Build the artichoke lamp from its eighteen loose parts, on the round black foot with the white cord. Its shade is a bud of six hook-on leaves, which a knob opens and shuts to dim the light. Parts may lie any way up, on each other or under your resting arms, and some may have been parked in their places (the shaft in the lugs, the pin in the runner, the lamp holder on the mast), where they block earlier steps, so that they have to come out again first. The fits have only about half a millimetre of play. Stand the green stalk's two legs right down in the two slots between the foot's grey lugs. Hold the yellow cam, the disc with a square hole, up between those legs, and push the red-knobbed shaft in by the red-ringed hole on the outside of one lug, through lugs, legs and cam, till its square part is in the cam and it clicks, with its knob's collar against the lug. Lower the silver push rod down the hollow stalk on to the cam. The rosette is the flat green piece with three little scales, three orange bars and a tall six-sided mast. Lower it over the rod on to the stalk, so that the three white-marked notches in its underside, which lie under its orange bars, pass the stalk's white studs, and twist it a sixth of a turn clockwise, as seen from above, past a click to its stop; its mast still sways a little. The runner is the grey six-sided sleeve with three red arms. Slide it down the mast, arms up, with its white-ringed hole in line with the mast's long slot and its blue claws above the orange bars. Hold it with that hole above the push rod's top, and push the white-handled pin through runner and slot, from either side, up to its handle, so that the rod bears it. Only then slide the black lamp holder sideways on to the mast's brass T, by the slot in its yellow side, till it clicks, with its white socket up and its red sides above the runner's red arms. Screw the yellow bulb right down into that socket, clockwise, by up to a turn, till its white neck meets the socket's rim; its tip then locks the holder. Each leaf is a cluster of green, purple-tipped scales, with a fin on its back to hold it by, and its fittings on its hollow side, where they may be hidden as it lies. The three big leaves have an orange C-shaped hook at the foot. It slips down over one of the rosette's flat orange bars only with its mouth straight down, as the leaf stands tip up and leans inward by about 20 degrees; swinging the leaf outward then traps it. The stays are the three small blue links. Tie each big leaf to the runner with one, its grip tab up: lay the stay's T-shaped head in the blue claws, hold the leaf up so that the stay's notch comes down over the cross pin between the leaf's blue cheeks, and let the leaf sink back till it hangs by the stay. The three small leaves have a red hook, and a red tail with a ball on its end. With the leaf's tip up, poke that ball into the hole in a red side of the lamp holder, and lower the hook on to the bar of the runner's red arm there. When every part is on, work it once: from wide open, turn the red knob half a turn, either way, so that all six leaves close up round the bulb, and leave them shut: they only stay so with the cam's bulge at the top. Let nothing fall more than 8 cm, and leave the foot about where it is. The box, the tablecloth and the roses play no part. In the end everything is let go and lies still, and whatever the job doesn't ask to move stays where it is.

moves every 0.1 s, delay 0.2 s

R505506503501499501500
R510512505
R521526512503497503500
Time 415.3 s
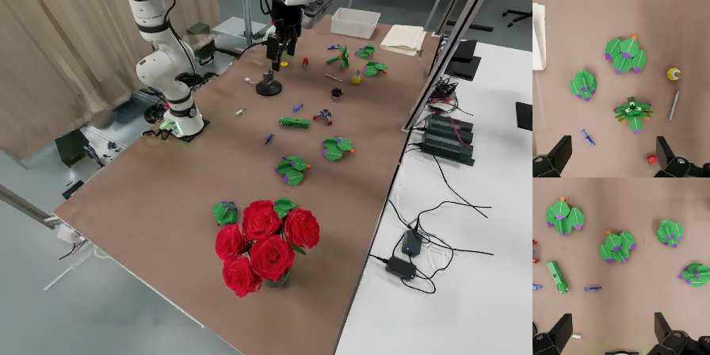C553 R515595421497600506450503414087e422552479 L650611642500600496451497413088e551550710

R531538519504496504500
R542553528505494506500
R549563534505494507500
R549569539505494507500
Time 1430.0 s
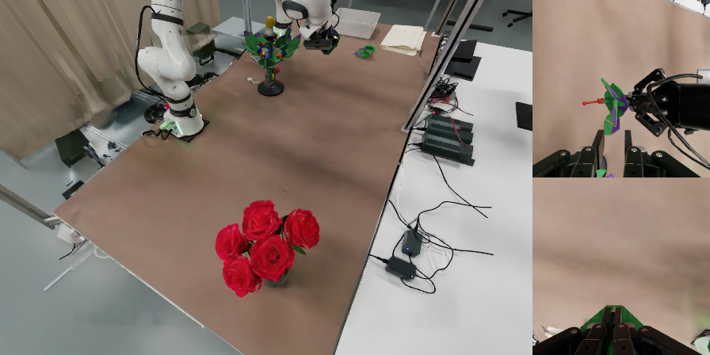C553 R572645545530584546407514534008e436565529 L575613563490587451458452423024e533549706

L506500497
L506501497
L506501497
L506501497
L506501497
L506501497
L506501497
L505501497
L504501497
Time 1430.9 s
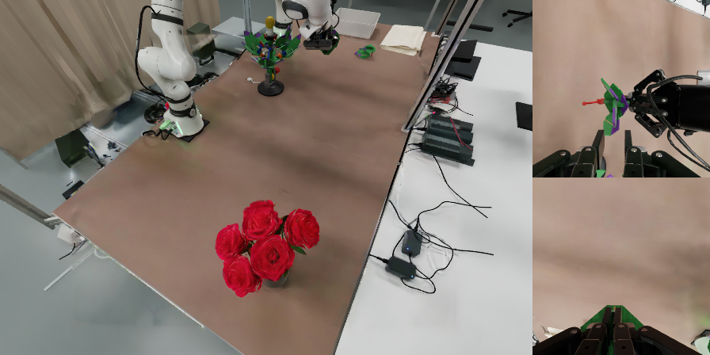C553 R572646545530584546407514534008e436565529 L575613563491587451460452422024e534549706

L502501498
hold
hold
hold
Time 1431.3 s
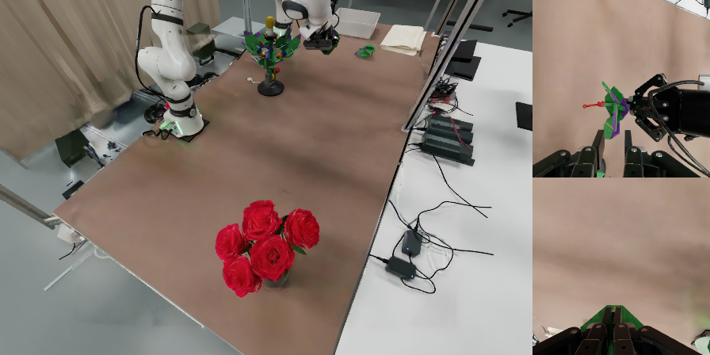C553 R572646545530584546407514534008e436565529 L576613562491587451460452422024e535549705

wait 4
L500508498
L499516494
L499522491
L499526489499500500500
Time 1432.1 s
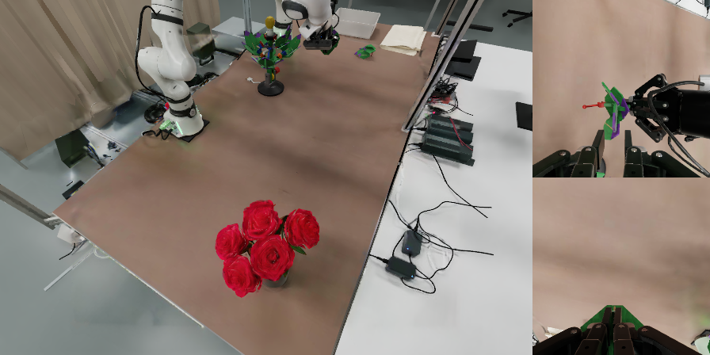C553 R572646545530584546407514534008e436565529 L576613562492587452460453421024e536549705

L499524491
L499521492
L498517494
L497514495
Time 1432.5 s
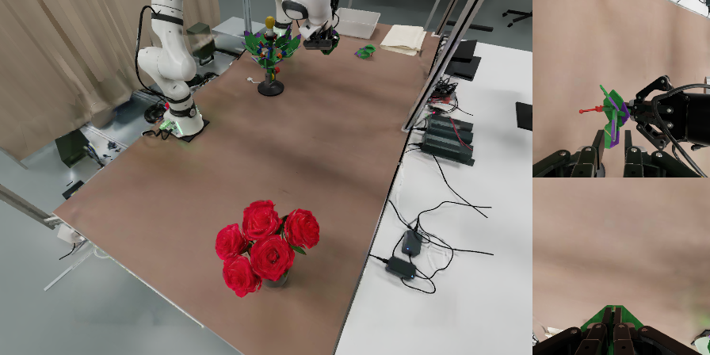C553 R572646545530584546407514534008e436565529 L576619559491587451460452422024e539550703

L497513496
L496513496
L496514496
L496513496
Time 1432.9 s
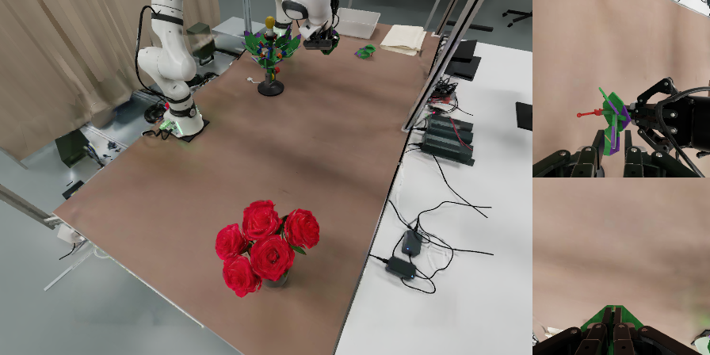C553 R572646545530584546407514534008e436565529 L576622557491587451460452422024e541551702

L496511497
L497508498
L497507499
L497505500
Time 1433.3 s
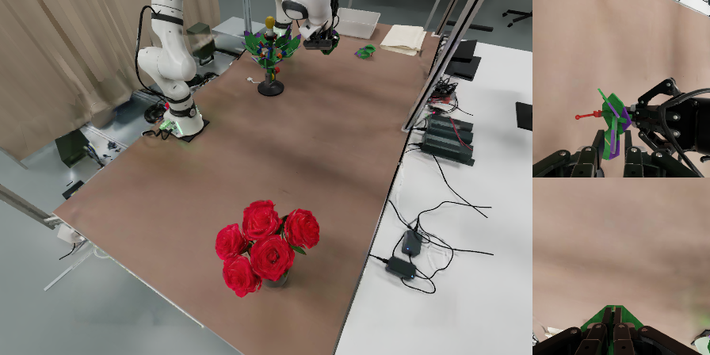C553 R572646545530584546407514534008e436565529 L576624556491587451460452422024e543551701

L497505500
L497505500
L497505500
L497505500
L497505500
L499504501
L500503501
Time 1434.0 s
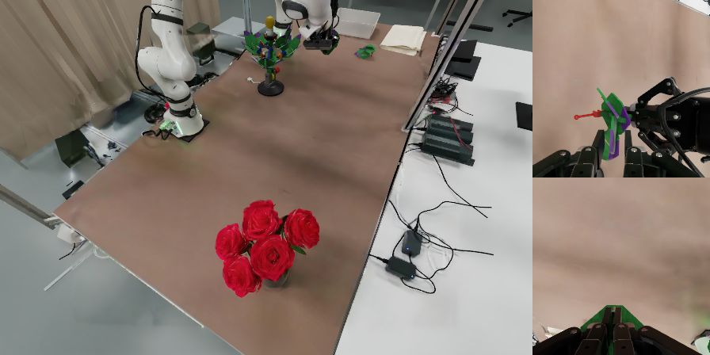C553 R572646545530584546407514534008e436565529 L575624556491587451460452422024e543551701

L502501501
L502501501
L502501501
L502501501
L502501501
L502501501
L502500501
hold
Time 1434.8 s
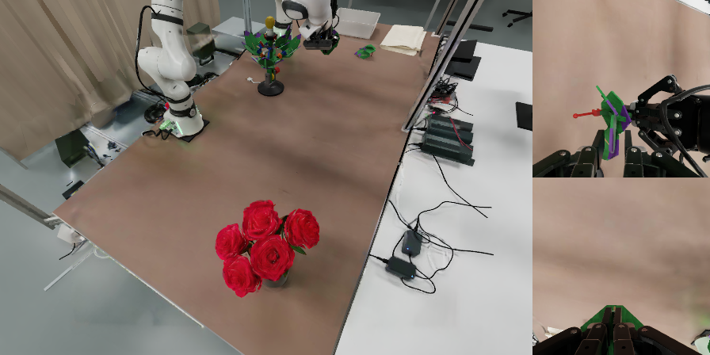C553 R572646545530584546407514534008e436565529 L575625556491587451460452422024e543551701

hold
hold
hold
hold
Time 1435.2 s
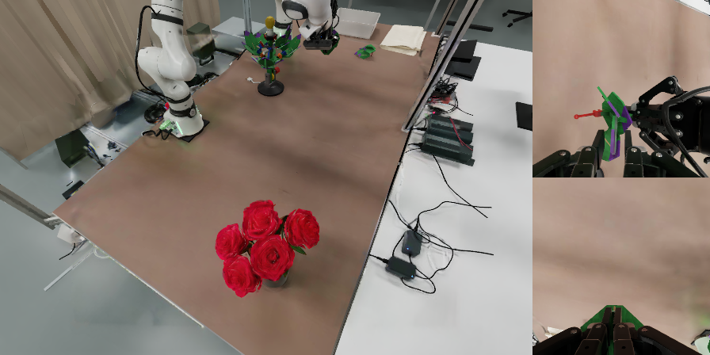C553 R572646545530584546407514534008e436565529 L575625556492587451460452422024e543551701

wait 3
L500500501500500500476
L500500501500500500476
L500500501500500500478
L500500501500500500495
hold
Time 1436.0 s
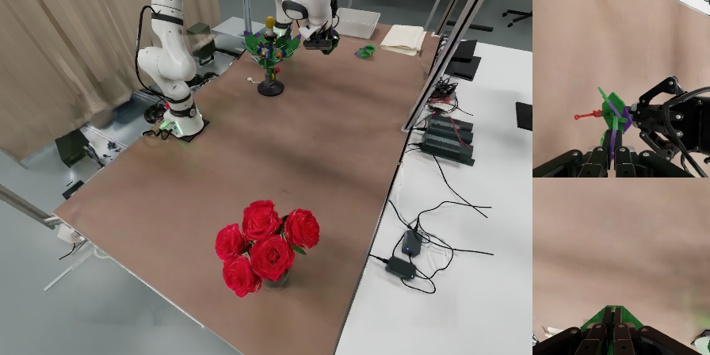C553 R572646545530584546407514534008e436565529 L575625556492587451460452422004e543551701

hold
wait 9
R500500500500499500514
R500500500500499500514
R500500500500499500514
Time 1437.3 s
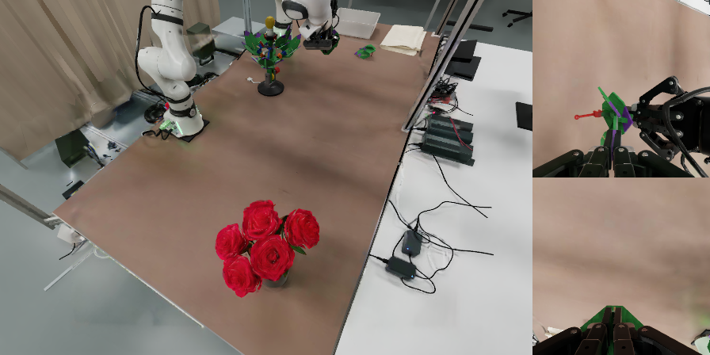C553 R572646544530584546407514534013e436565529 L575625556492587451460452422004e543551701

hold
L499498499
L499497499
L499497499
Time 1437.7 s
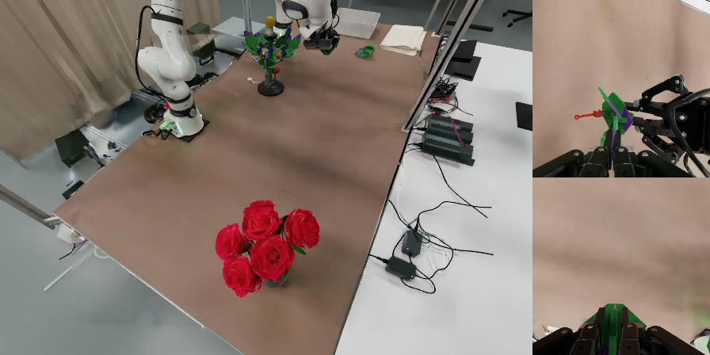C553 R572645545530584546407514534021e436565529 L576626556492587451460452422004e543551701

L499497499
L499497499
L499497499
L499498499
L499498499
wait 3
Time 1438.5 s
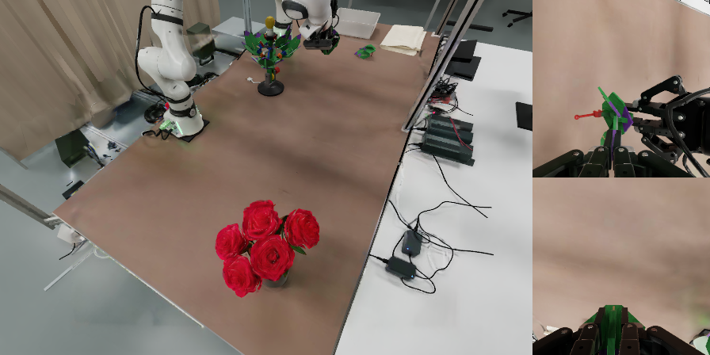C553 R572645544529584546407514534021e436565529 L576625556492587451460452422004e542551701

R499494496
R496487493
R494480489
R491474487
R488470485
R486470486
R487478491
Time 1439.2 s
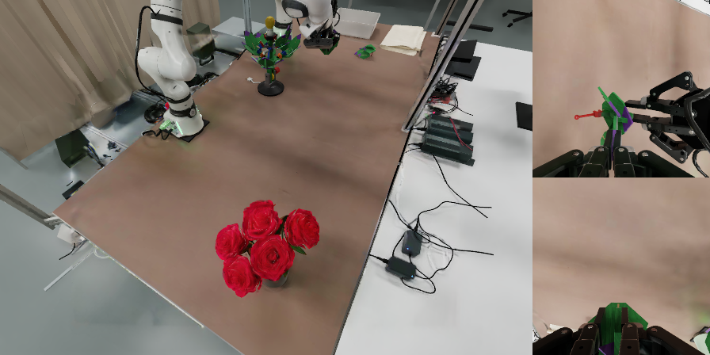C553 R572641541530583547407515534021e435563527 L575625556492587451460452422004e542551701

R489488495
R491496498499501502500
R492501498498502503500
R492501498498502503500
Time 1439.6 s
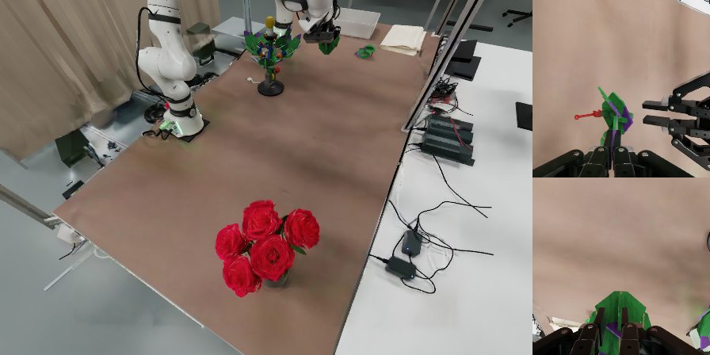C553 R570635539530582548407515533021e433561524 L575625556492587451460452422004e542551701

R493500498498502502500
R494499498498502502500
R494499498498502502500
R494499498498502502500
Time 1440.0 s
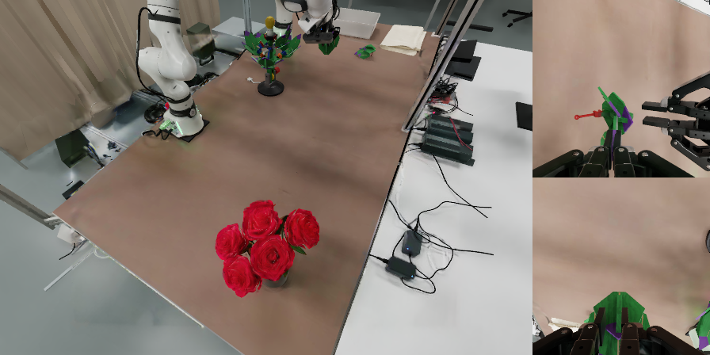C553 R570635539530582548407515533021e432561524 L575625556492587451460452422004e542551701

R494499498498502502500
R494499498498502502500
R495498498
R497498499
R498498499
R499499498
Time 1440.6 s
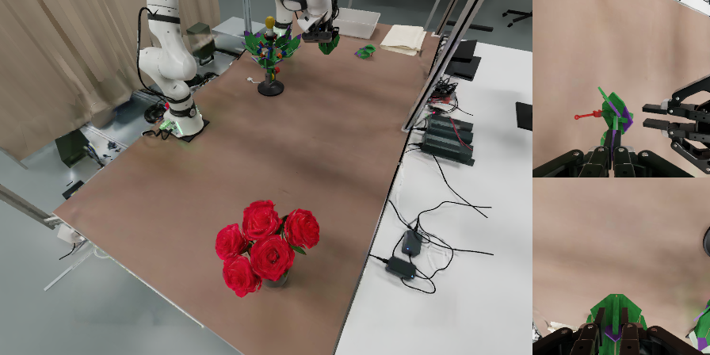C553 R569635539529583547407514534021e432561525 L575625556492587451460452422004e542551701

R500499498
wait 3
R497497500
R494495502499500501500
R486488506498501502500
R479482510498501502500
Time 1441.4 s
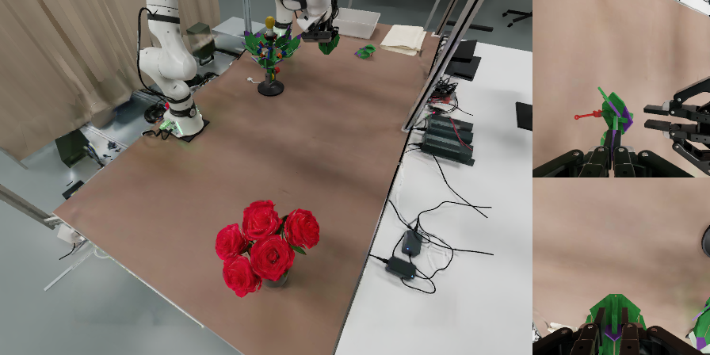C553 R568635539529584546407513534021e429559524 L575625556492587451460452422004e542551701

R470468517
R463457522500500501500
R458448527 L495495497500502500497
R468460522 L495495497
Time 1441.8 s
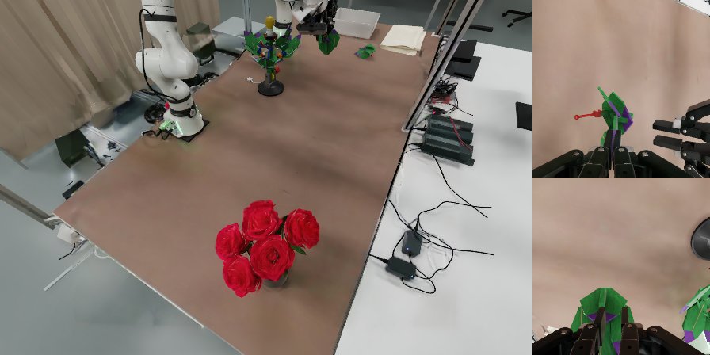C553 R559625543527587542407513534021e422556522 L575625556492587451460452422004e542551701

R465457524502499499500 L489490495500503501497
R460461534498497500500 L477479492501506502497
R452457546494495500500 L465468488502509502497
R448463558487494499500 L451453486503512503497
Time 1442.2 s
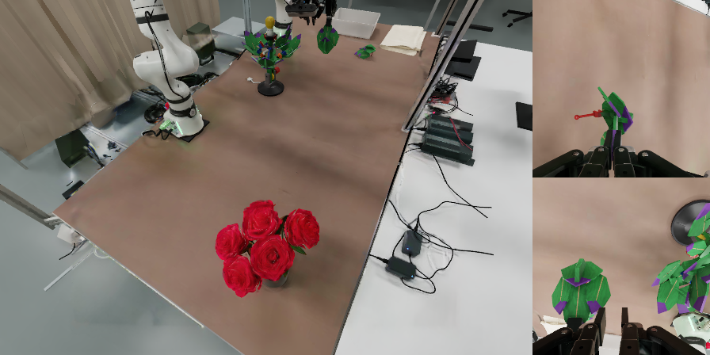C553 R549614550525585546406510533021e411553520 L573622555491587451459452423004e542551701

R445469566482494498500 L442443485503514503497
R443482568476494498500 L439438489504514503497
R443493567472494498500 L439438492504514502497
R442500563470495497500 L439443499505514501497
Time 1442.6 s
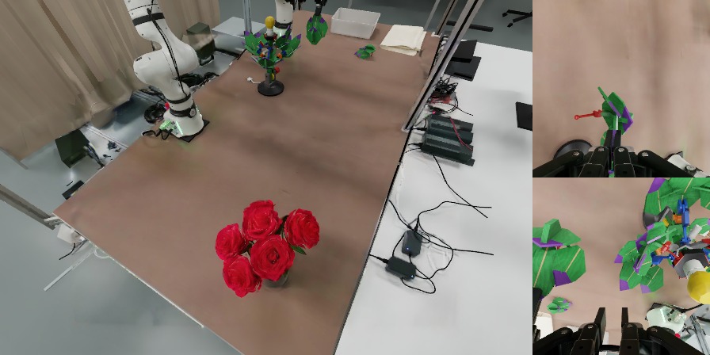C553 R530606573517591539403509521021e400555528 L551603552480587455447452430004e541551699

R442504561469495496500 L438447503506515500497
R440506557469496494500 L433470507507516500497
R439506555469496492500e465537544 L427490509507517500497
R436505551469497490500e462541542 L428521509507517500497
